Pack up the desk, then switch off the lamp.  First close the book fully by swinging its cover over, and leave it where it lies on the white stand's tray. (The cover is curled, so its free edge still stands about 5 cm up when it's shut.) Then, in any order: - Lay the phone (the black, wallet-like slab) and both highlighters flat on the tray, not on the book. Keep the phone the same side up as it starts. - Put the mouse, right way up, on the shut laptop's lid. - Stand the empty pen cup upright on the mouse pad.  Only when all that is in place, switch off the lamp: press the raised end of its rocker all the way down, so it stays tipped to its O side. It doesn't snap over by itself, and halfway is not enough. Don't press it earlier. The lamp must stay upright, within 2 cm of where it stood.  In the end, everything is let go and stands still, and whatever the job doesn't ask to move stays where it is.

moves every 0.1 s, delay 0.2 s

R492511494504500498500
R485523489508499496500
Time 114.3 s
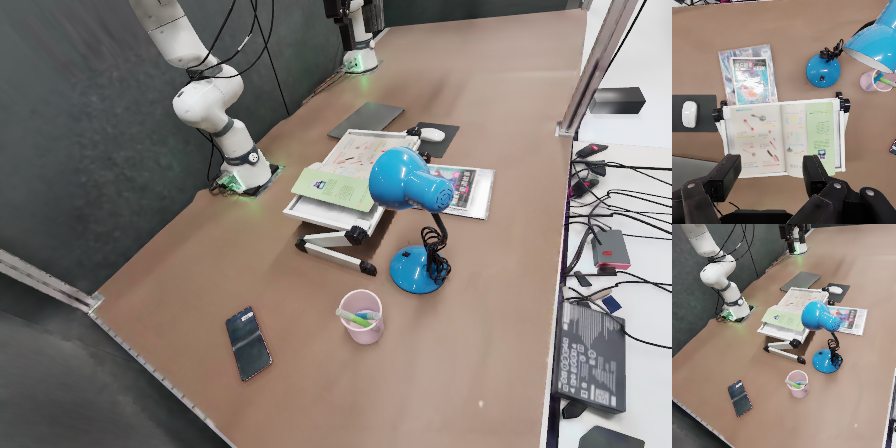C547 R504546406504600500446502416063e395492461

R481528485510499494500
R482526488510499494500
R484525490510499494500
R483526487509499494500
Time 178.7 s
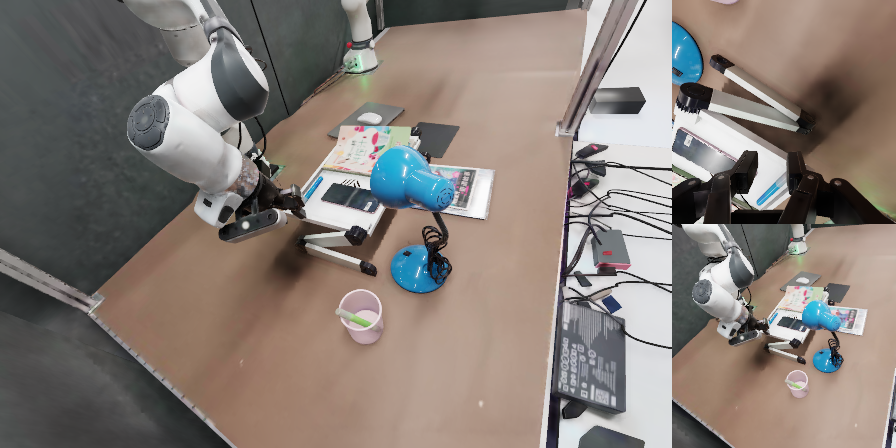C547 R452615359513593534403520483030e409500439

R507502473494483499500
R508502474494482500500
R509502474494482499500
R509502474494483499500
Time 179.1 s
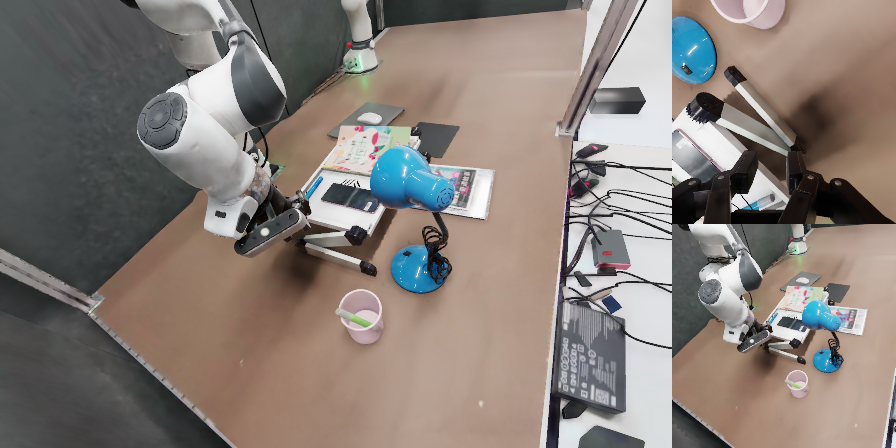C547 R455617350508595529411519460030e415503435

R509503474494482500500
R512503475495482501500
R513503475495482501500
R511503474496482501500
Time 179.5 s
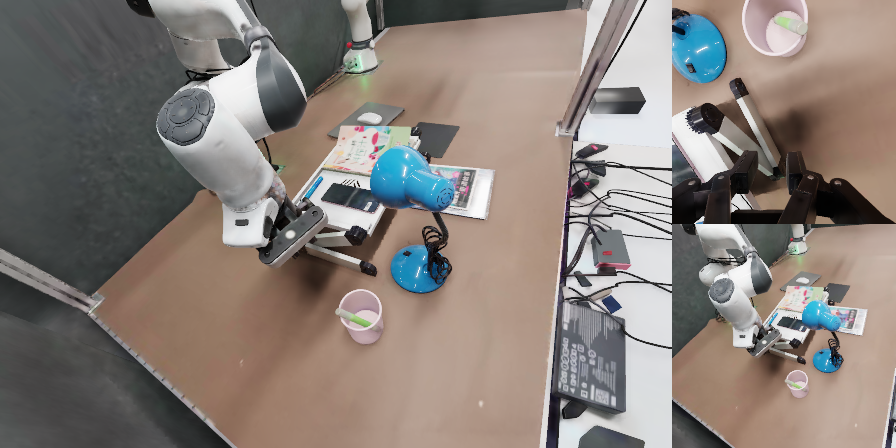C547 R461618338501598521427515433030e421509430

R511503475496482501500
R513503476496482501500
R514504476496482502500
R514503475496482502500
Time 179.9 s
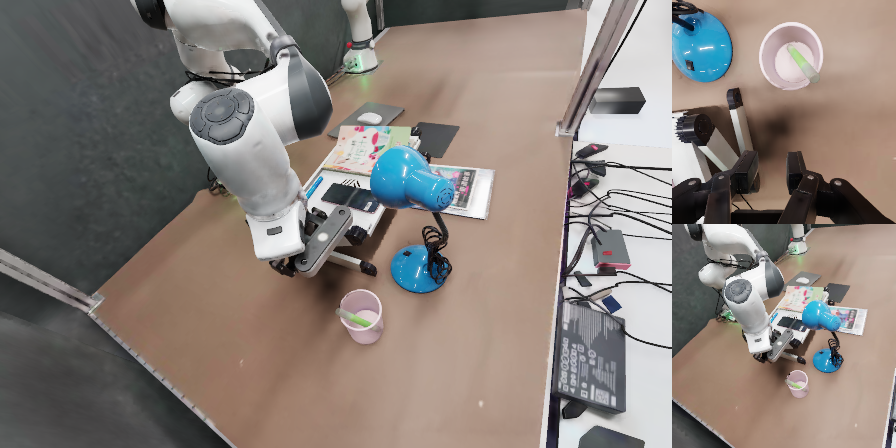C547 R465620330496599515446510417030e425515426

R514504475497482503500
R512504475498482503500
R512502477498483503500
R507500485499489502500
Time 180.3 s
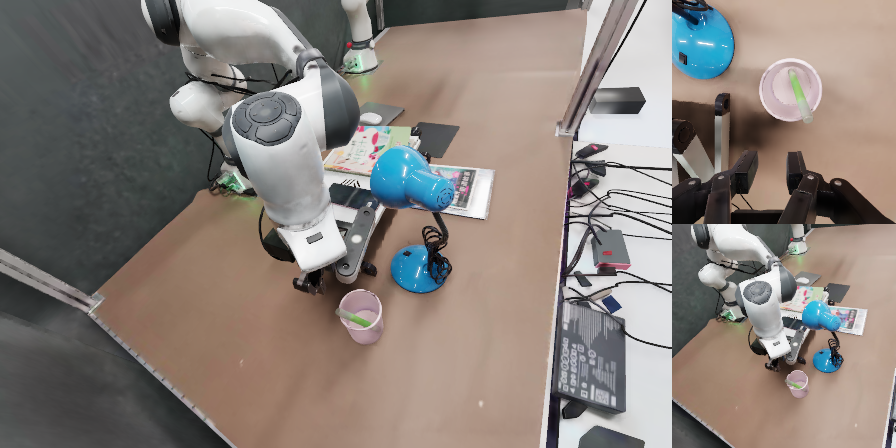C547 R472622320489599508470504405030e430522421

R505500489499492502500
R505500489499492502500
R506501488499492502500
R504501490500493502500
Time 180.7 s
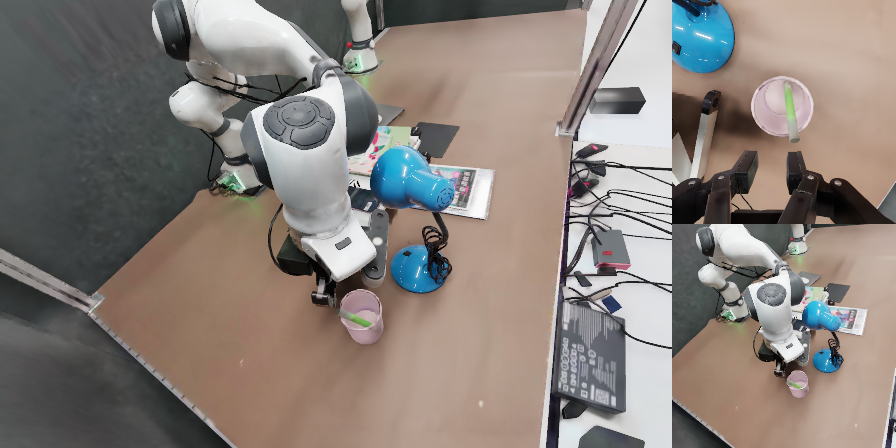C547 R476623314486599503487502401030e432529417

R502499492500495501500
R502499493499496501500
R502500493499496501500
R503501493499496501500
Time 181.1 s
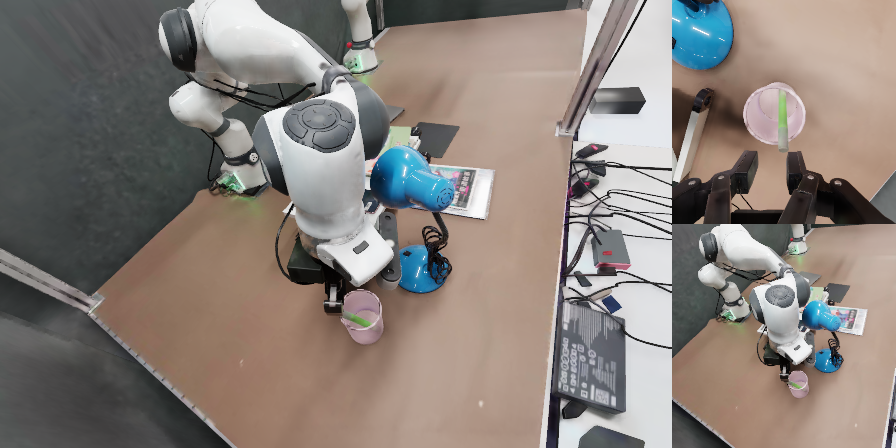C547 R477623311484599501495501400030e433533415

R502500493500496501500
R500499496
R499498498
R498499499
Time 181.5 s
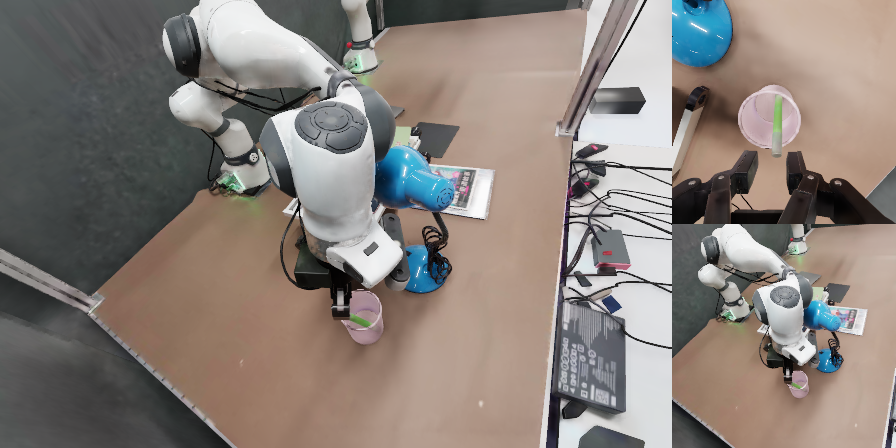C547 R478624309483599500500500400030e434534414

hold
R498499499
hold
hold
hold
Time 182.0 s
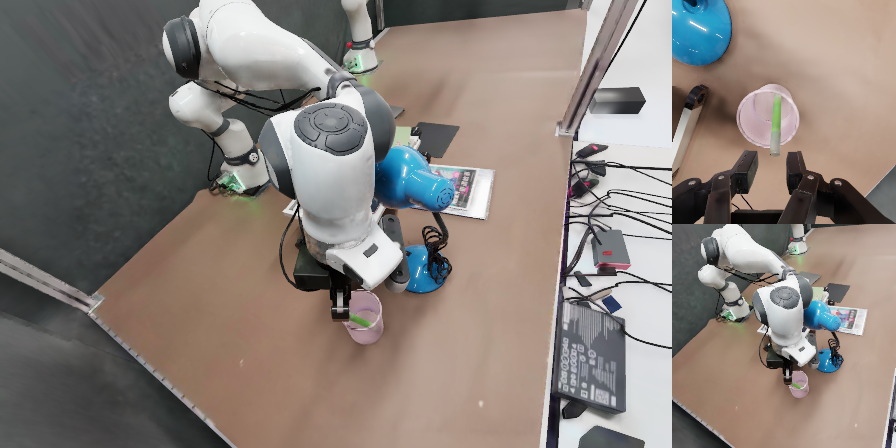C547 R478624309483599500500500400030e434535413

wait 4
R499509500
R497519501500501500500
R496523500
R497520499
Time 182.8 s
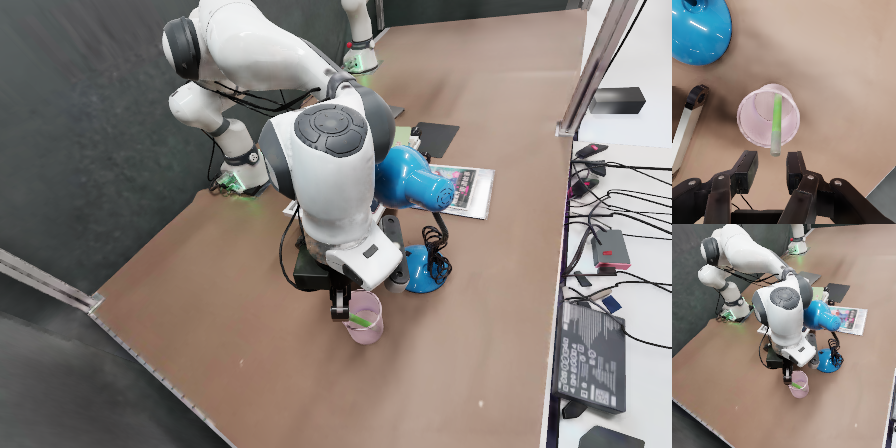C547 R477627309483598501499501400030e434535413

R498514499
R498515499
R499511499500500500470
R500505499500500500470
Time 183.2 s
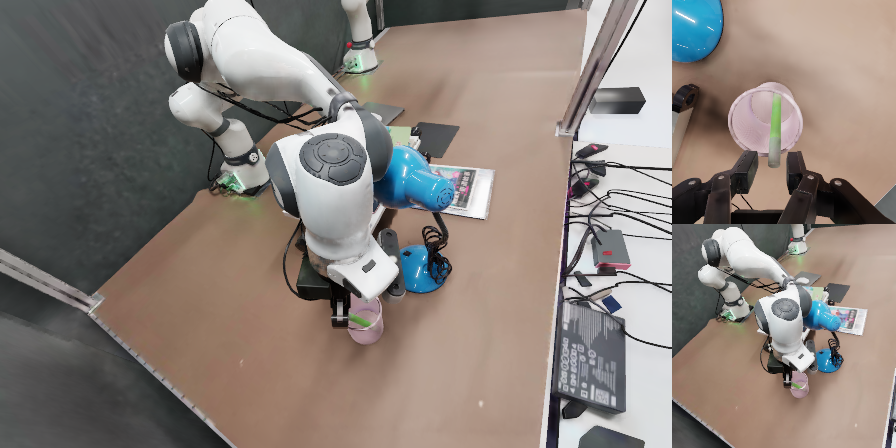C547 R476634309482598501499501400030e434536413

R501499499500500500472
R500499500500500500479
R500501500500500500485
R500501500500500500485
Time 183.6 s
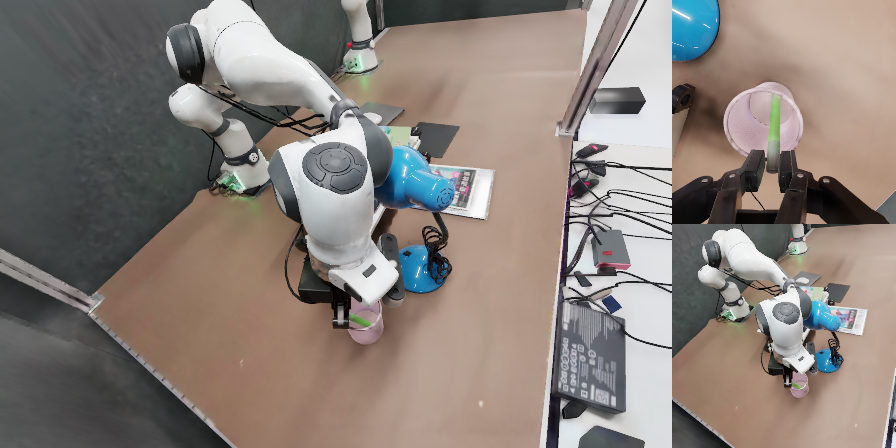C547 R476635309482598501499501400015e434537412

R500501500500500500485
R501500500
R500500499
R500500499
R500500500
R500493500
R500486500
R500477501
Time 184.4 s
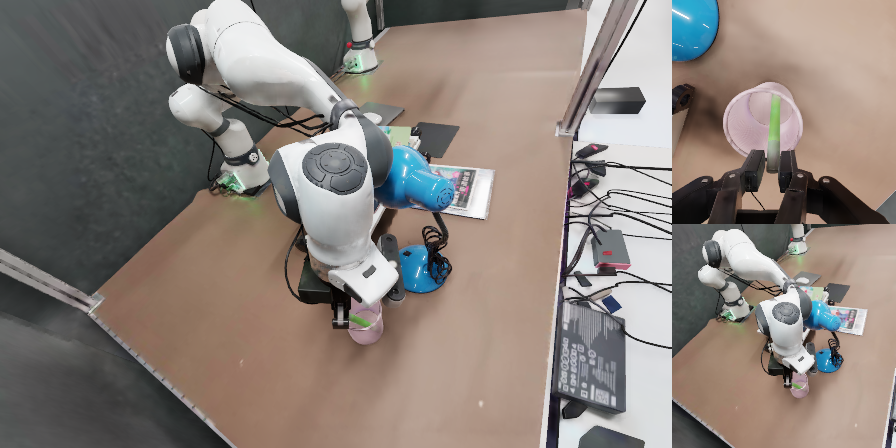C547 R476635309482598501499500400015e434537412

R499474501
R499464501
R499455500
R499453501
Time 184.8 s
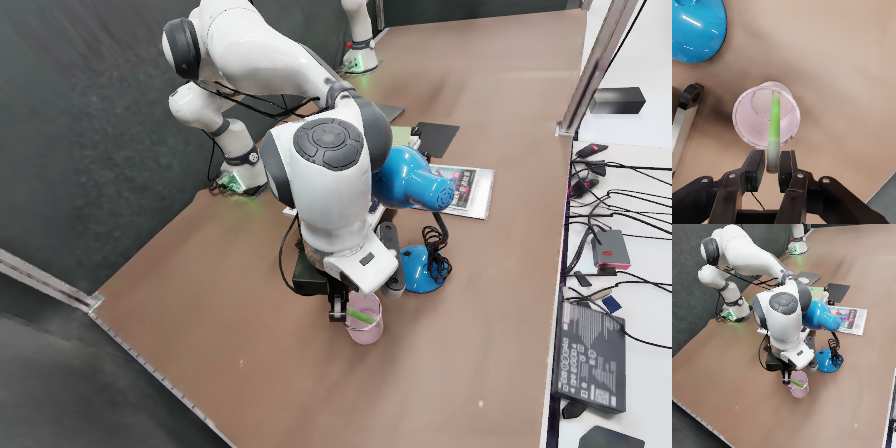C547 R476624309483598501499500400015e433534413

R497459500
R498481500
R499494500
R499502500
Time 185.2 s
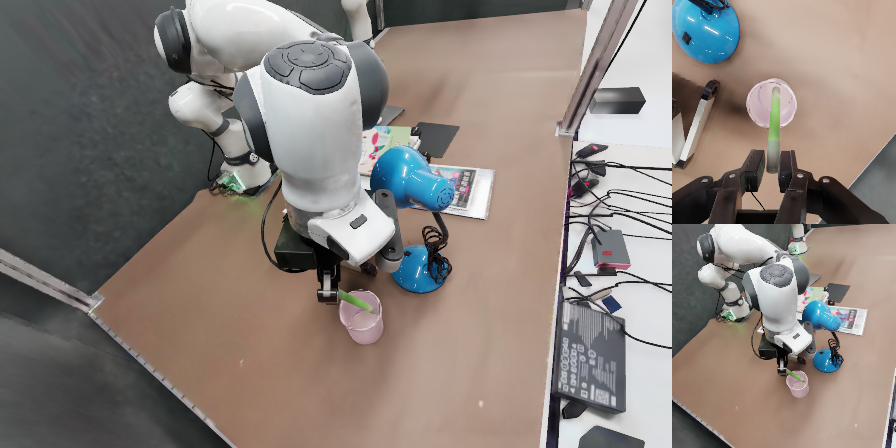C547 R476608309483598501499501400015e431532413

hold
hold
hold
hold
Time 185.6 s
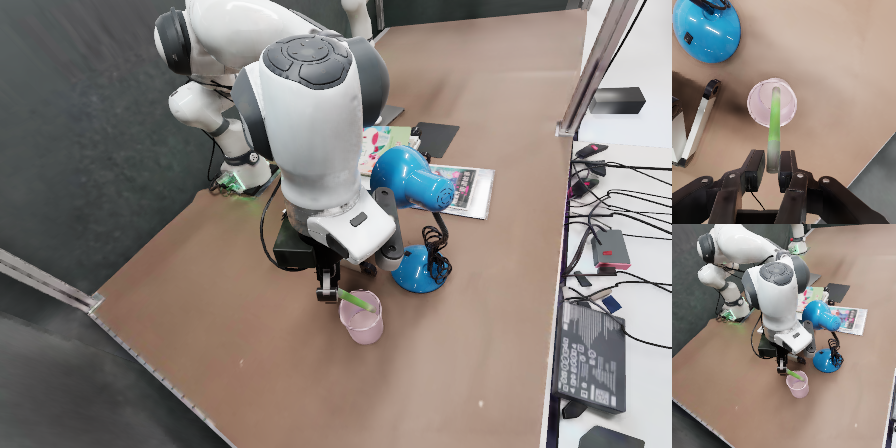C547 R476609309482598501499501400015e431532413

hold
hold
hold
R497493512503496497490
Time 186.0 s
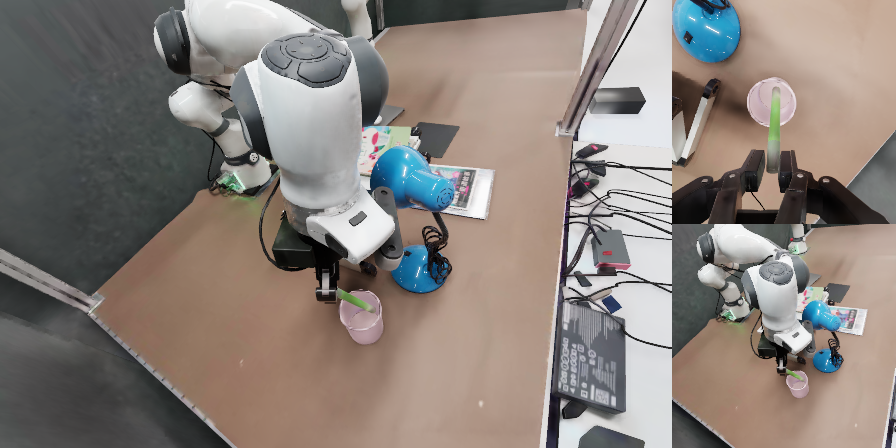C547 R476609309482598501499501400015e430530414

R493485523506491495490
R491480530507489494490
R492481529507490494490
R493487529507490494490
R492485529507489493490
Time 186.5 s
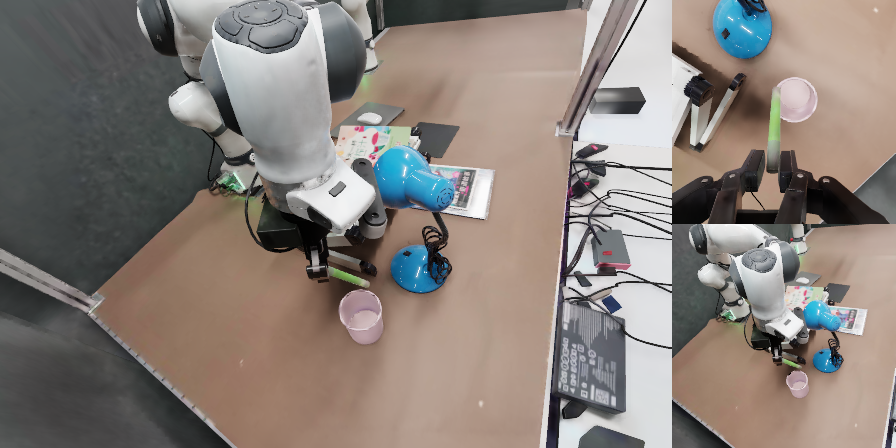C547 R473601321489599509515510402015e424519420

R491486531507489492490
R491490533507489492490
R491497533507488492490
R491499533507488492490
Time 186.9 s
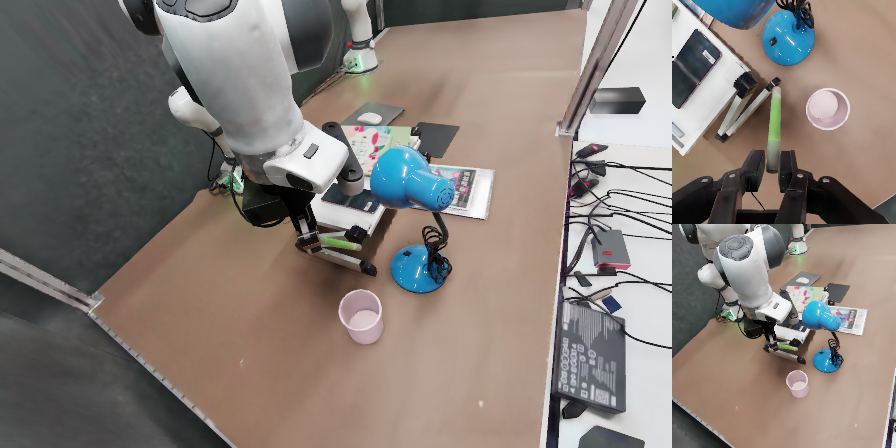C547 R469596334497598518533518407015e417509427

R491502532506489491490
R491505532506489491490
R491509532506489490490
R492510532506489490490
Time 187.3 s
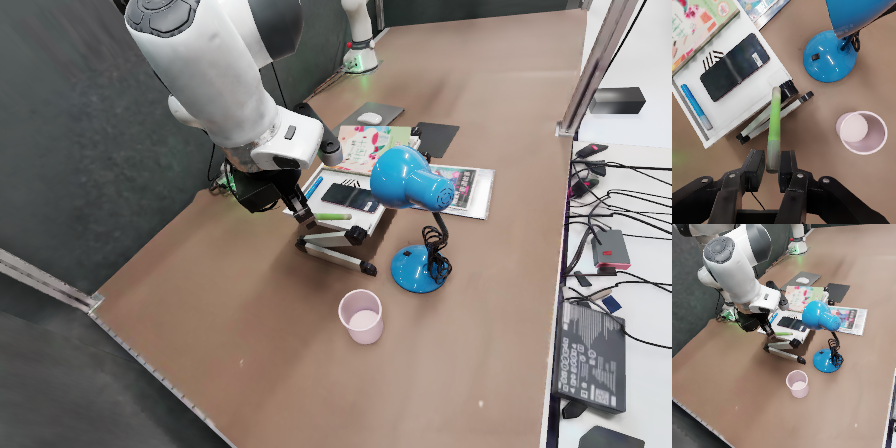C547 R466596346504596526549521415015e411503432

R492512530505490490490
R492512530504490490490
R492514530504491490490
R492515530504491490490
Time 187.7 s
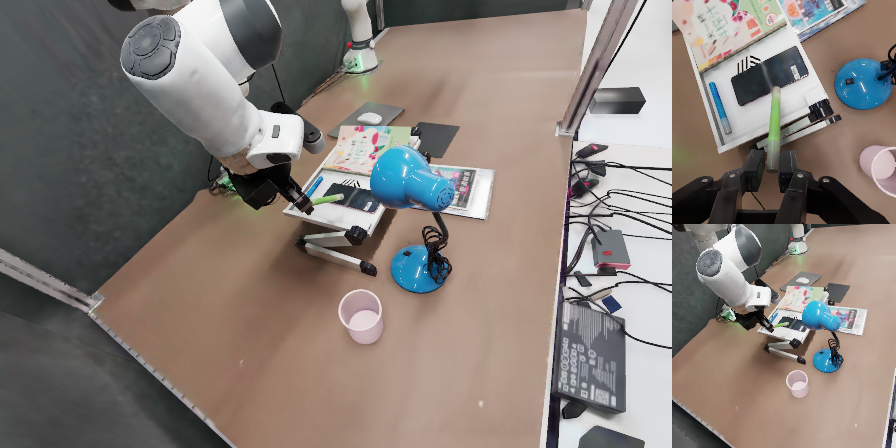C547 R461601361512592536566519427015e404499438

R492515529504491490490
R493515528504491490490
R493515528503491489490
R493515528503492489490
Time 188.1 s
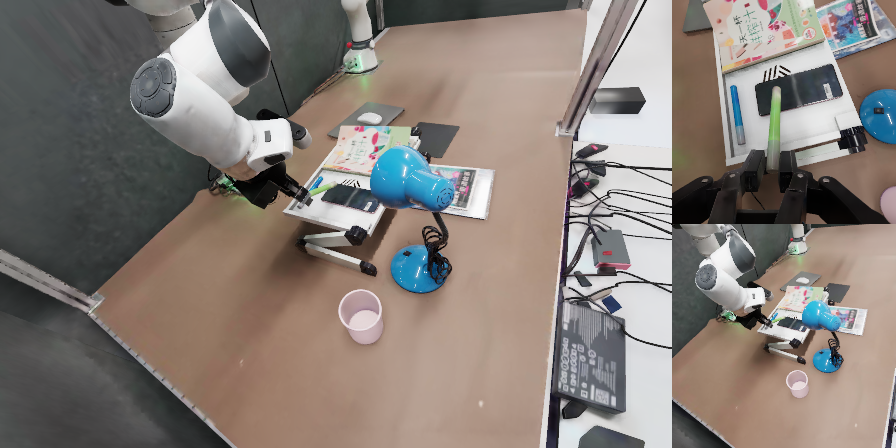C547 R458608373519588544578514439015e400496442

R492516529503492489490
R493516526503492490490
R495516521502494491490
R498509511501497494490
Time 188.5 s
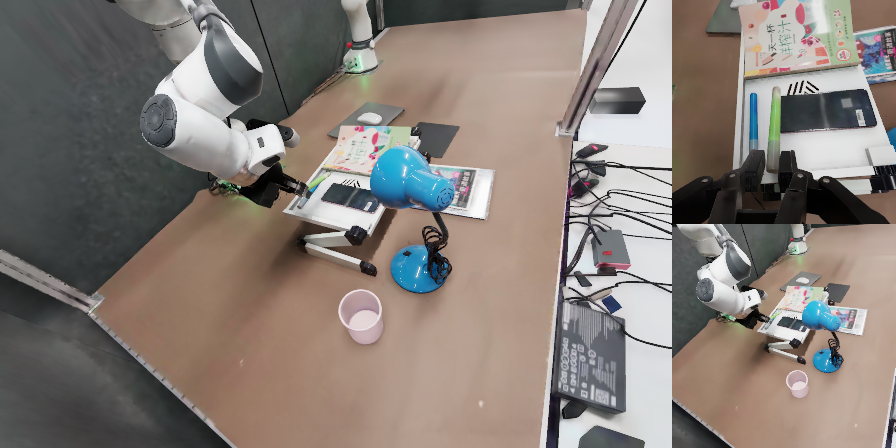C547 R454614385525583551586505450015e397495445

R499509506500499496490
R499510503
R499511503500500498490
R501510500
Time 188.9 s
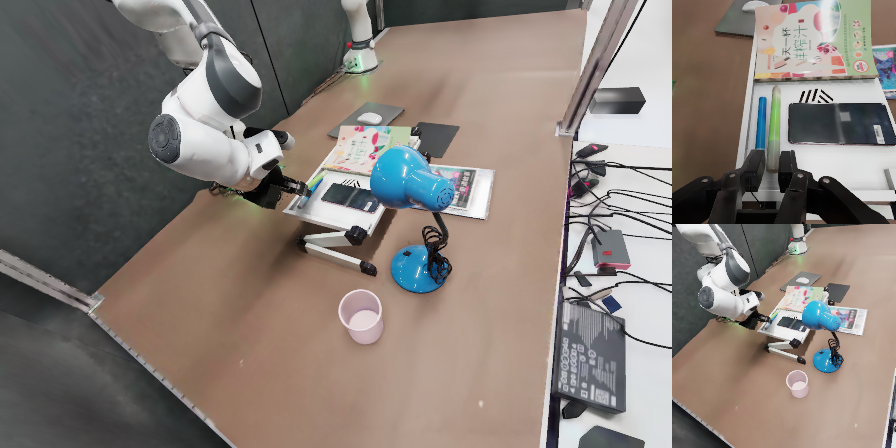C547 R453618388527581552588501452015e397495445

R502508498
R501509498
R502508498
R502507498
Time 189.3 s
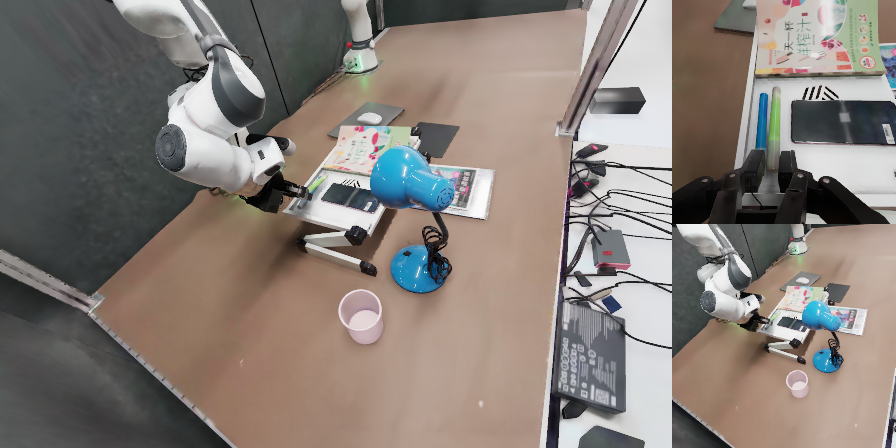C547 R453622389527581552588501452015e398495444

R502508498
R501508499
R501505499500500499515
R502502498500500499515
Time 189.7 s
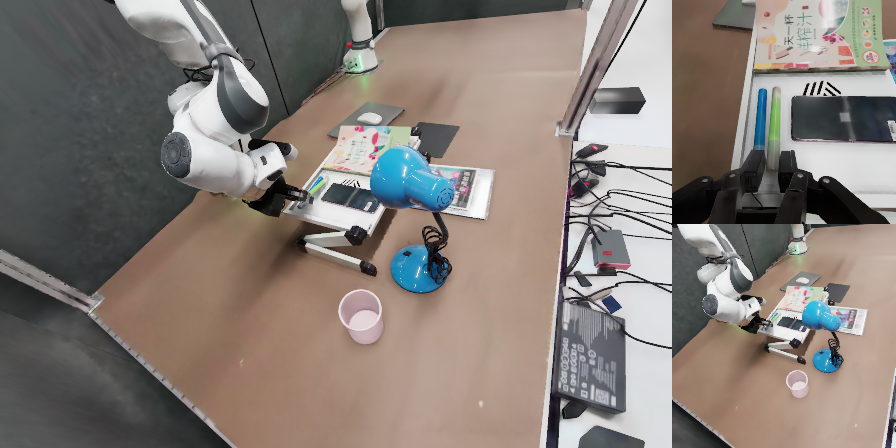C547 R453625389527581552588501452015e399496443

R502501498500500500515
R502500498500501500509
R501500498
R500500498
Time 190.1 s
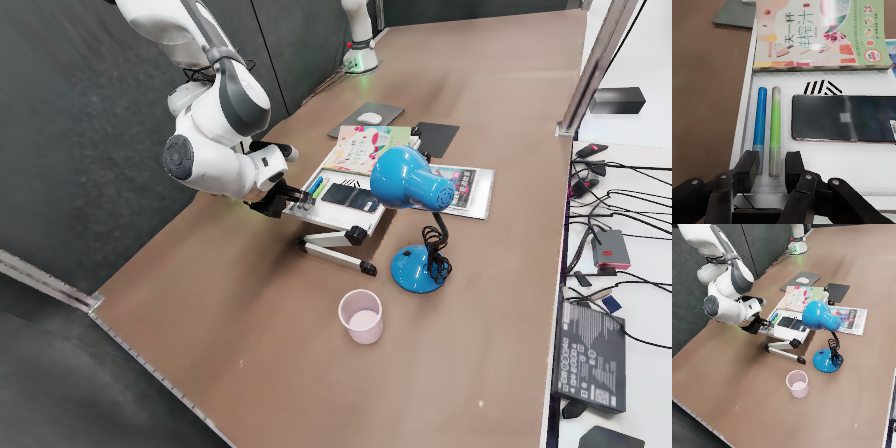C547 R453625389527581552588501453030e399496442

hold
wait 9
R499483489
R498465478498501502500
R500472468496502505500
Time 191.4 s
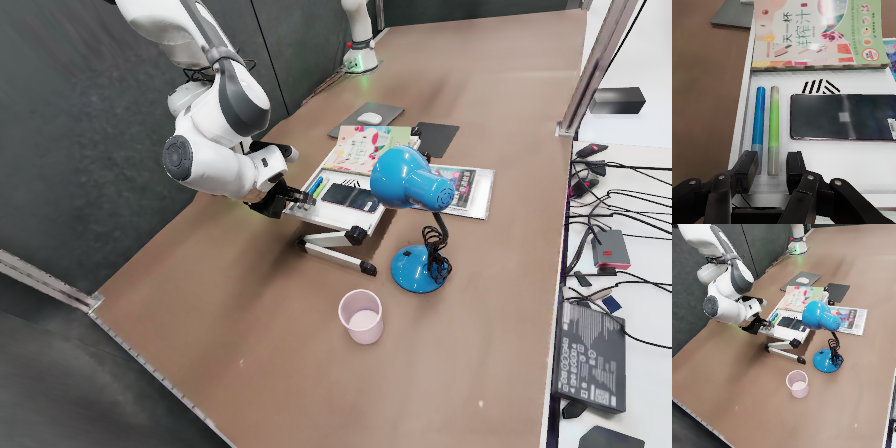C547 R454624387528581551588500452030e399496442

R503493468494502506500
R506511469494502506500
R507510466494503506500
R507503466493503506500
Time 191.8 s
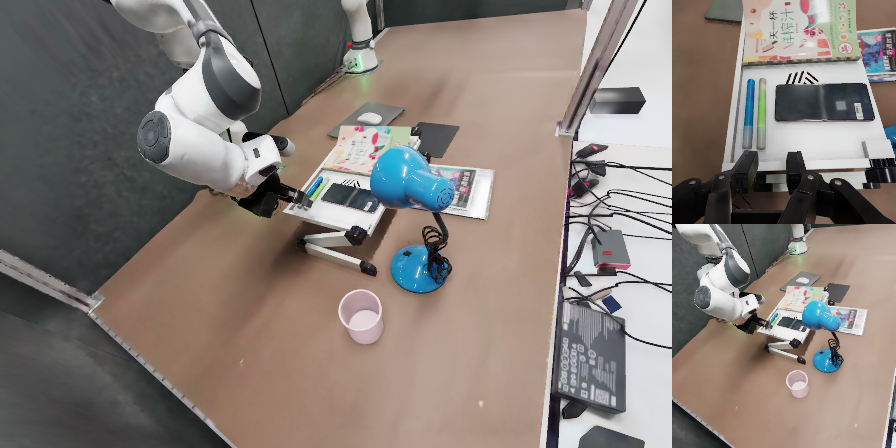C547 R455618373524586544586502449030e400497441

R507505468493503506500
R508508468493503506500
R508508466493503506500
R507507466494503506500
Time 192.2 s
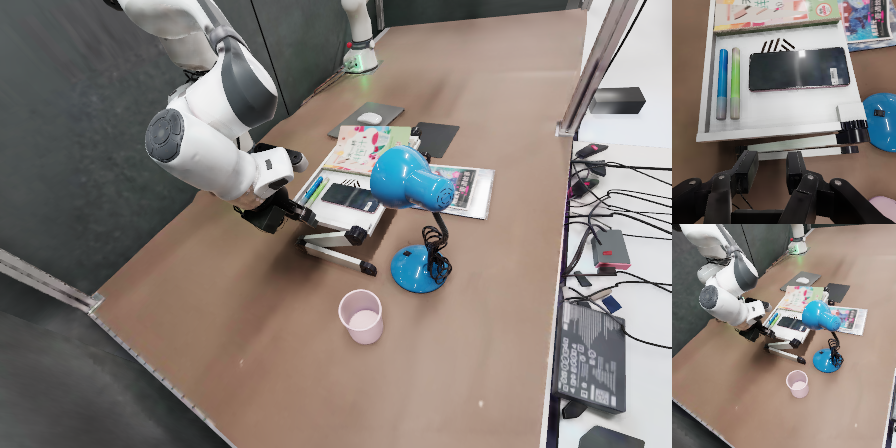C547 R458620360519592535584503445030e406500435

R508507468494503506500
R509507466493504505500
R509506467493504505500
R509507468493503505500
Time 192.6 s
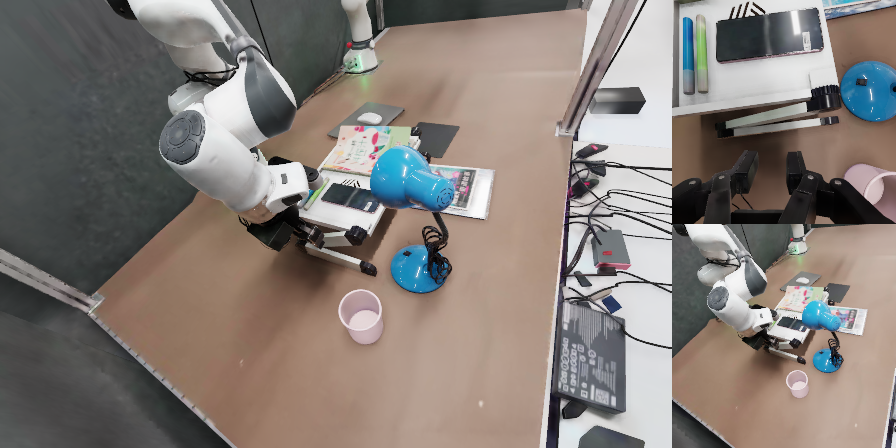C547 R462623346514596525580504441030e412505430

R511507467492503506500
R512507468492504505500
R514507471493504505500
R514507474494503504500
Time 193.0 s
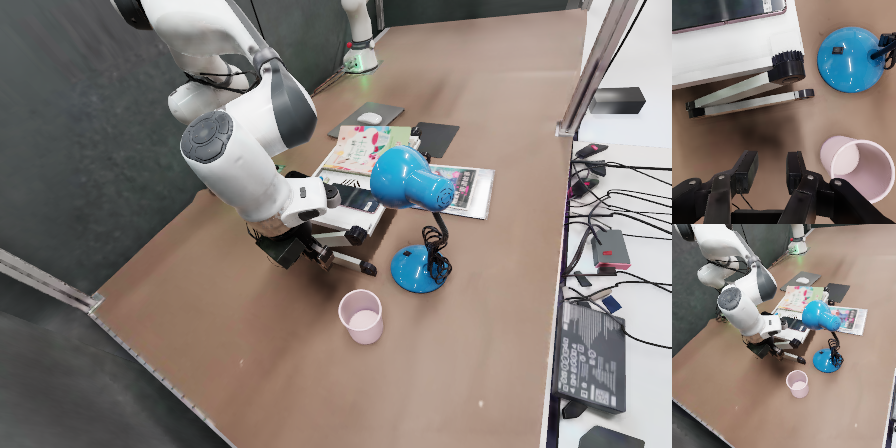C547 R468627332507599513577503436030e418511425

R514506479495503504500
R511504483495503503500
R505502489497501502500
R504501491498501501500
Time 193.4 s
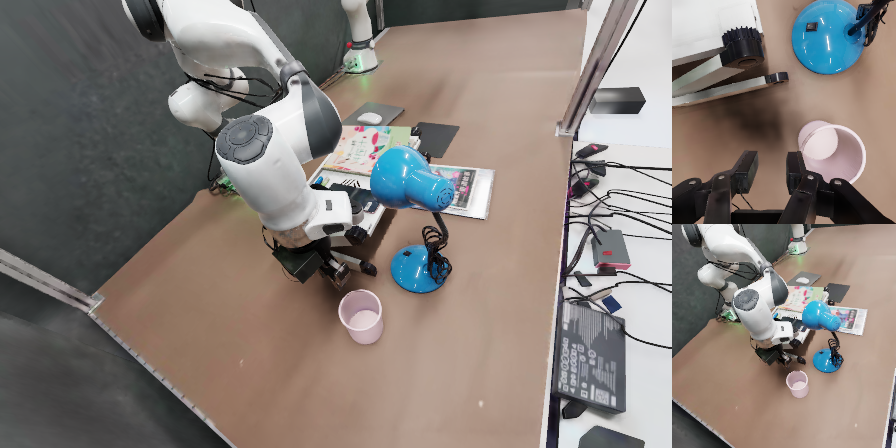C547 R473629324503600506574502433030e422515422

R505502492498501502500
R506502491497501502500
R505502494498501501500
R503501493498502501500
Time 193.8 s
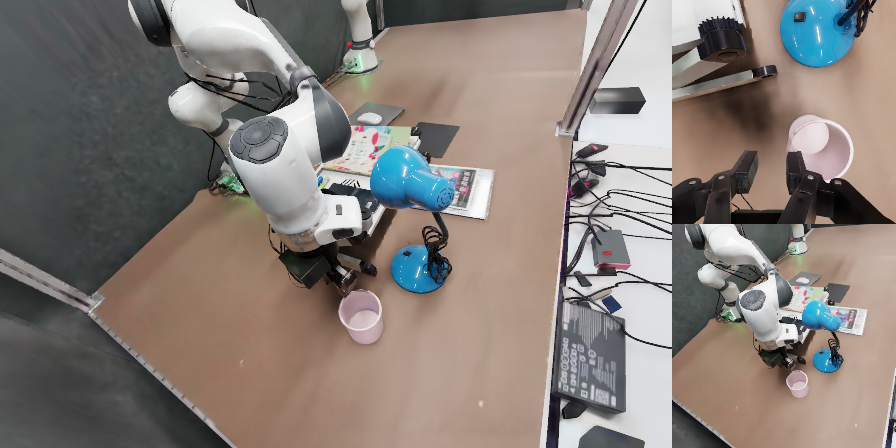C547 R475630321501600504574501433030e425518421

R503501493
R505502493498501501500
R504502495
R501499497
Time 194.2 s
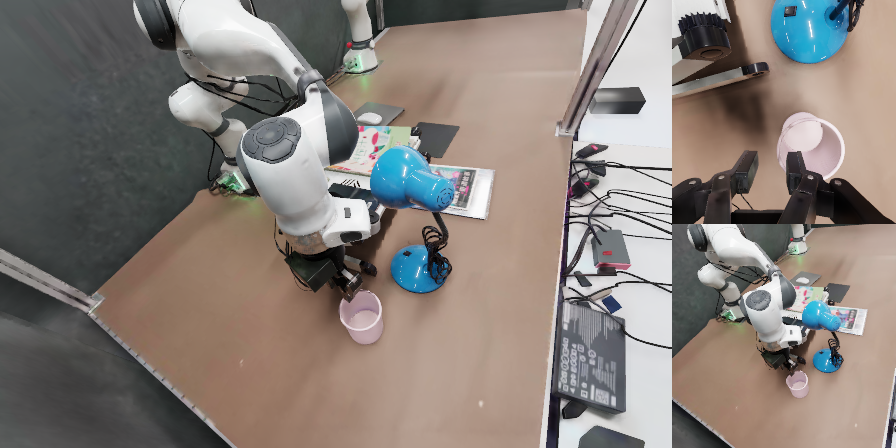C547 R477631319501600502573501432030e426520420

R499499499
hold
hold
R499509499
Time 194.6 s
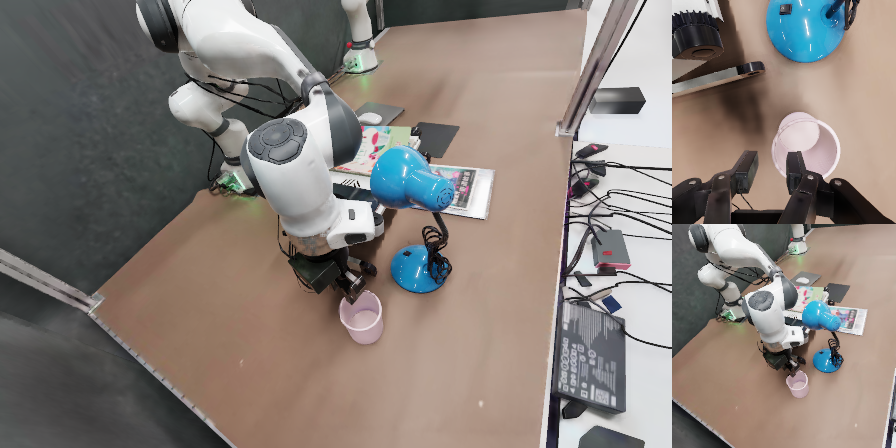C547 R478631319500600501573500431030e427521419

R499518499
R500528498
R502529498
R502516499499500499470
R501504499499500500470
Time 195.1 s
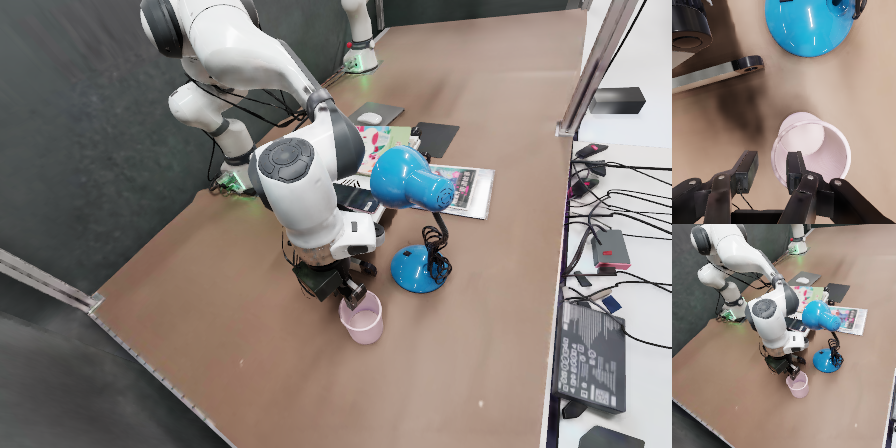C547 R477641318499600501573501431030e428523418

R501497501500500500472
R500498501501500500480
R500500500500500500487
R500500499500500500494
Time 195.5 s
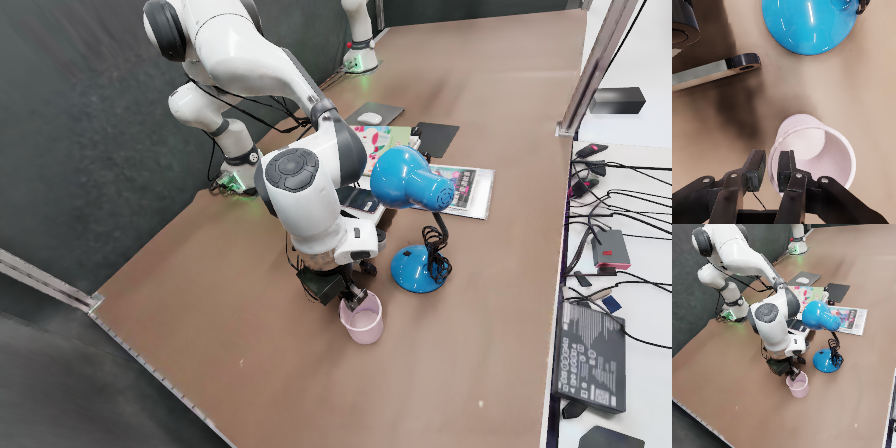C547 R477641318500600500573501431005e429524417

hold
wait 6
R500488500
R500475500
R500465500
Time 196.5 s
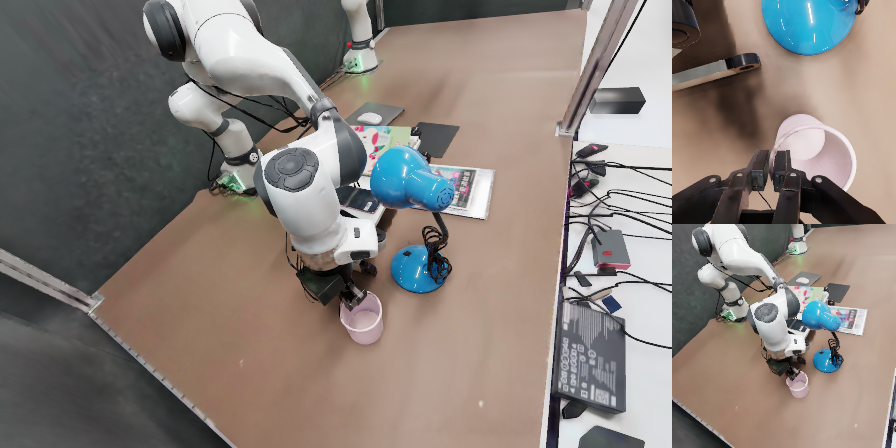C547 R477639318499600501573501431004e428523418

R499465500
R499482500
R500494500
hold
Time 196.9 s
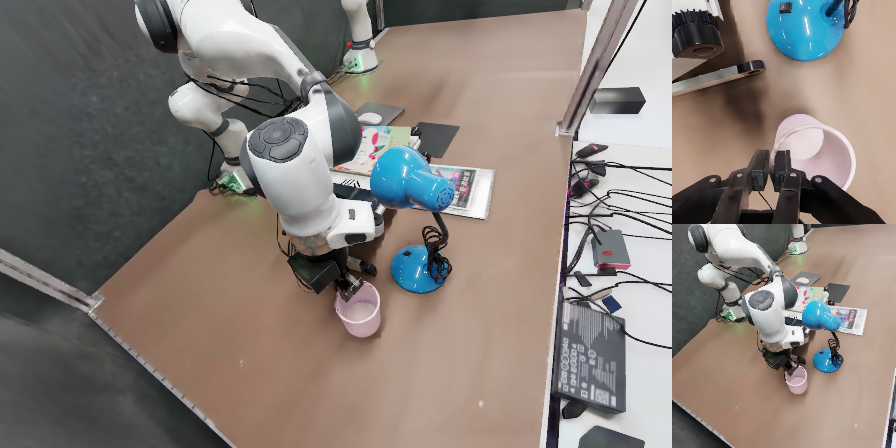C547 R477629318500600501573501431004e426520419

R501498499
R501498500
hold
hold
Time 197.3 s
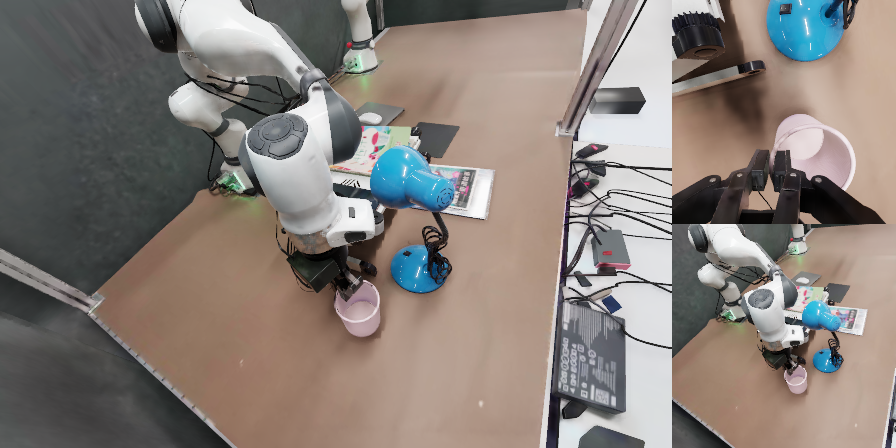C547 R477629318499600501573501431004e426519420

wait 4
R491481506
R482463513
R476450519
R477454519
R479461517
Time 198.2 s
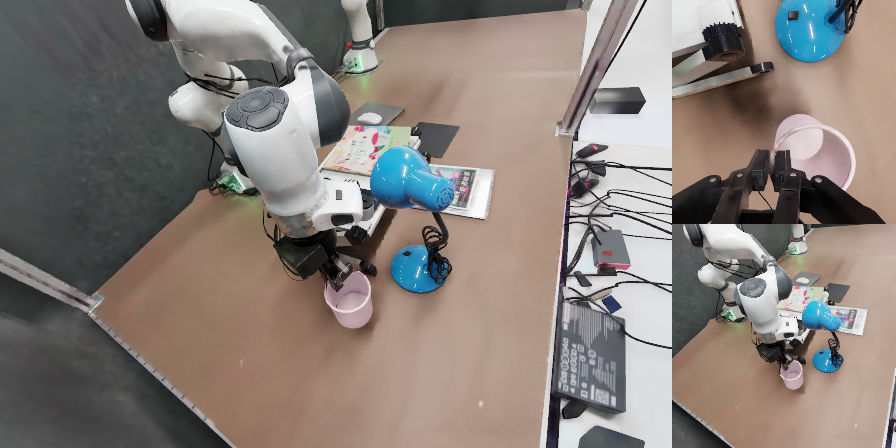C547 R471616322500600500572500431004e421513425

R480459518
R483457525
R487459530
R497467537
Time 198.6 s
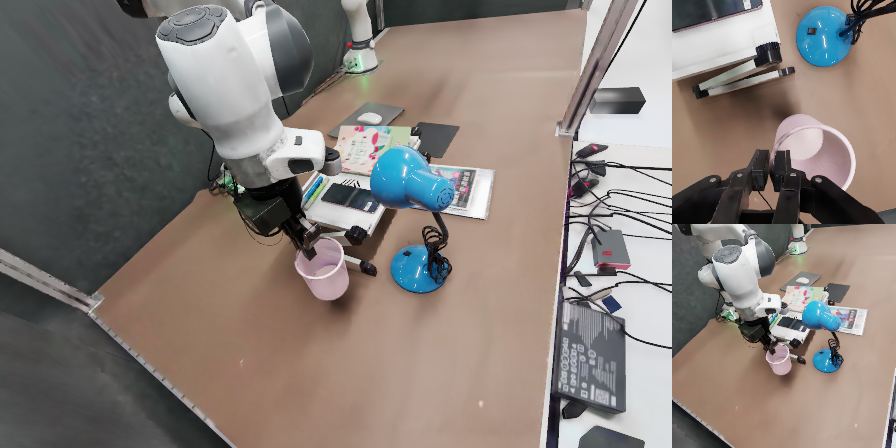C547 R463596332500600501573501431004e410501437

R504471541
R510481539
R511488534
R511494529
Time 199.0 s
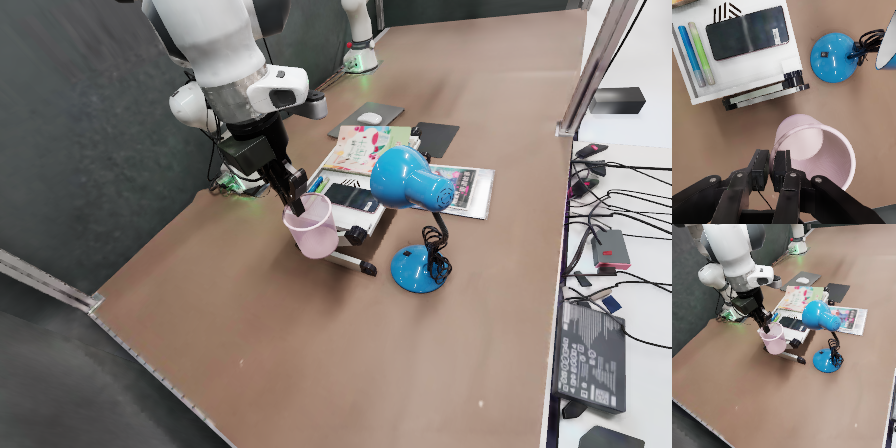C547 R464585346500600501573501431004e402495446

R514495530
R516494531
R515497530
R516499529
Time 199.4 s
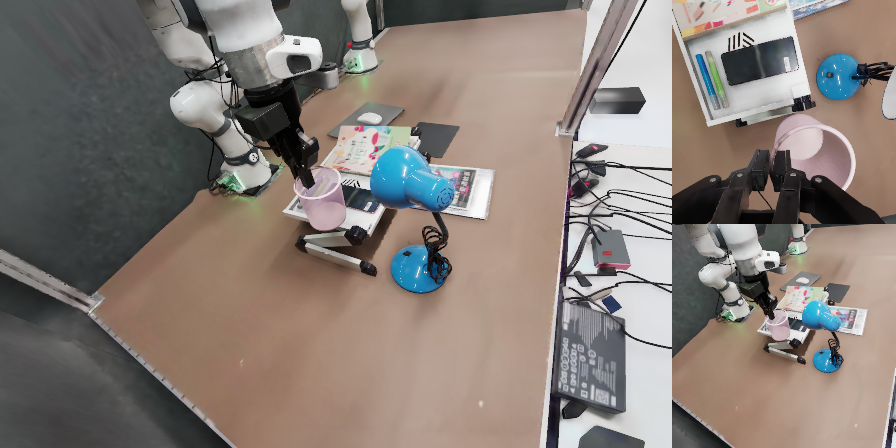C547 R470583361500600501573501431004e396493453

R518499530
R519499529
R518500528
R518501528
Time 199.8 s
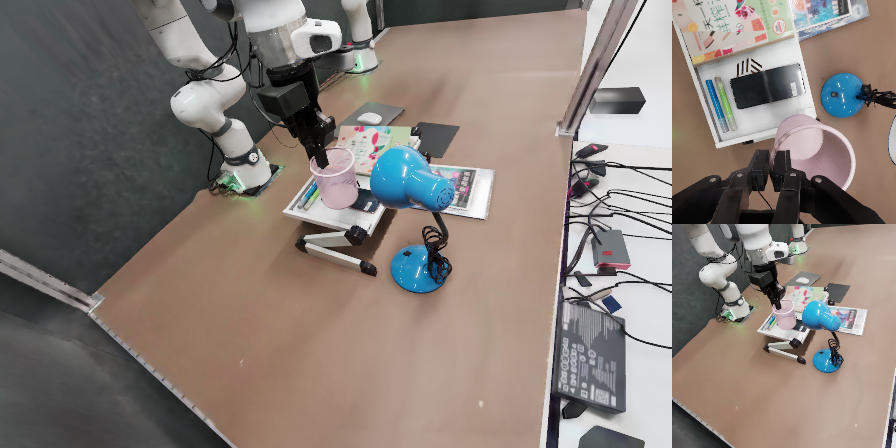C547 R477583372499600501573501431004e394492456

R518501528
R519500529
R518500529
R519500529
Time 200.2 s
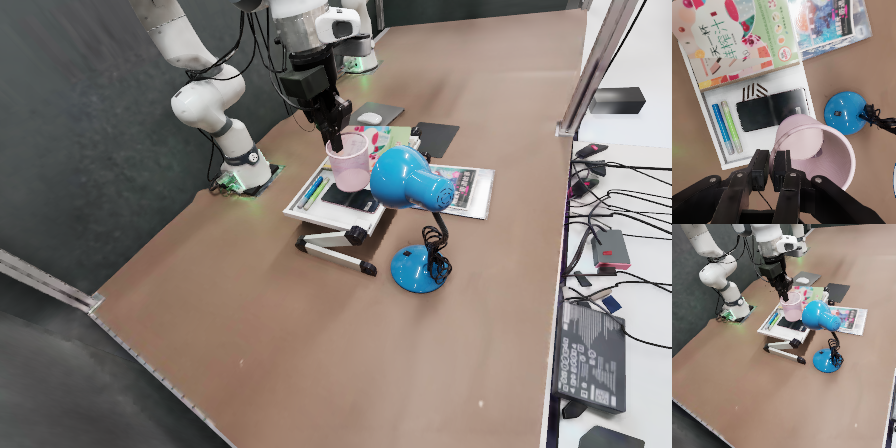C547 R484583384499600501573501431004e393492459

R519500529
R519500528
R519500529
R519500529
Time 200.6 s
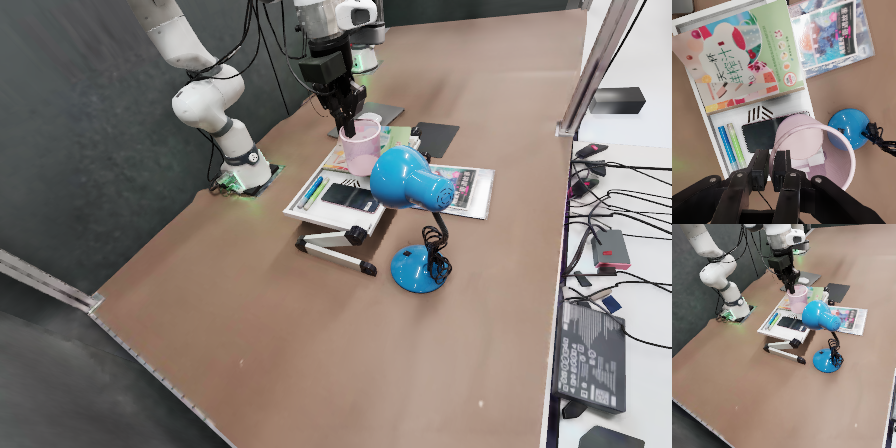C547 R491583396499600500573501431004e393491461

R519500530
R519500529
R520500530
R520500529
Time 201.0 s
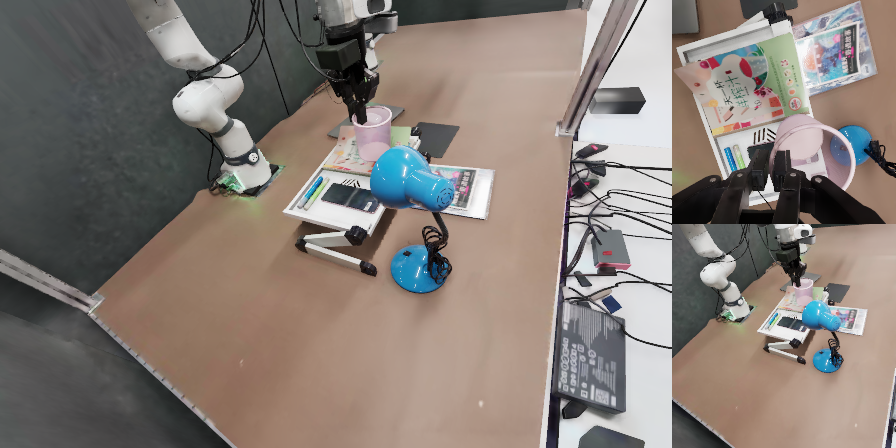C547 R500583410499600500573501431004e394491462

R521501529
R521500529
R521500529
R521500529
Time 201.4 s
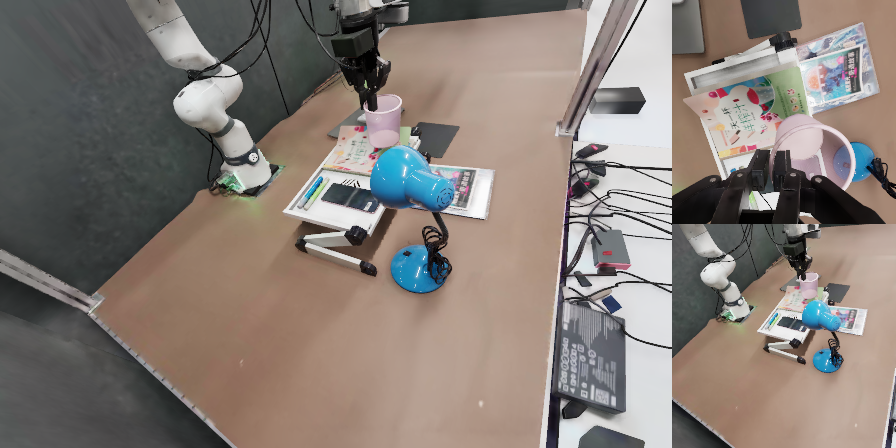C547 R507584423499600500573500431004e396492463

R520501529
R520501529
R520500529
R521501530
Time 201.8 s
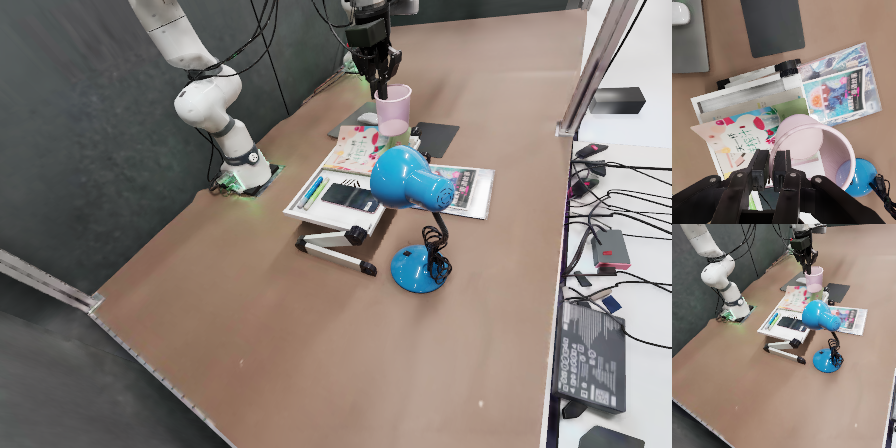C547 R514584433499600500573500431004e400492464

R521502530
R520503529
R520504528
R519506528
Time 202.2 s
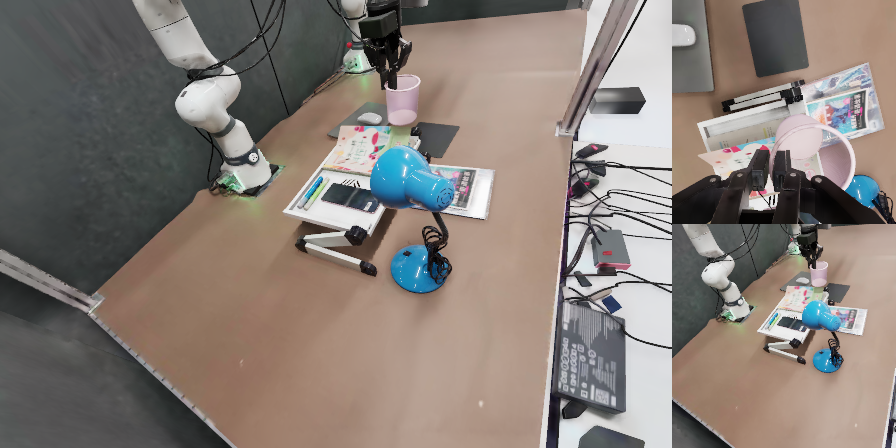C547 R522585447500600500573501431004e405493464

R520507529
R520509528
R520511527
R519512526
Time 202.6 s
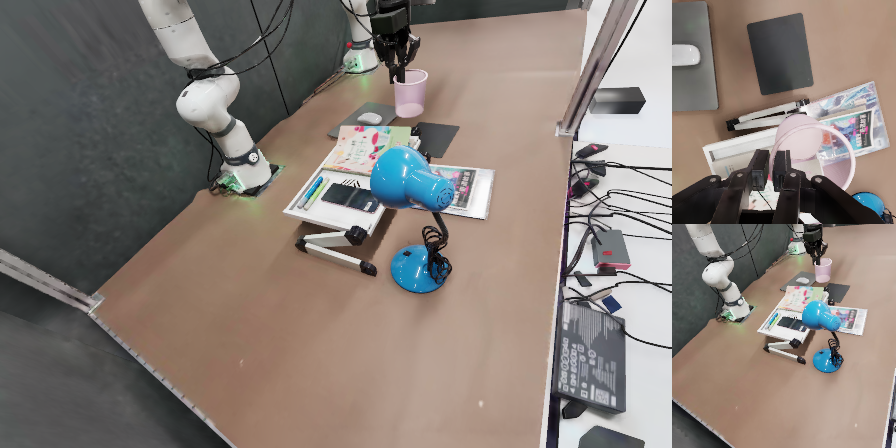C547 R529589459499600500573501431004e412495465

R519514526
R518516526
R518517525
R517520524
